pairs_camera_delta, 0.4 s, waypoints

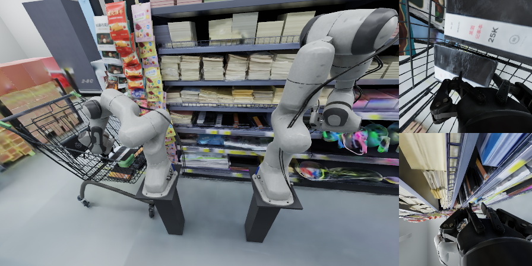R 535 -70 941, -62 -9 78, 29 90 33, 35. L -771 220 1278, 16 60 78, 1 79 -61, 88. Camera 689, -6 -81 -58

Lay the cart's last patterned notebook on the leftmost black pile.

R: position x=+0 y=+0 z=+0 grip=+1 | L: position x=+12 y=-12 z=-2 rotation rx=+1.4 ry=-0.4 rz=+0.4
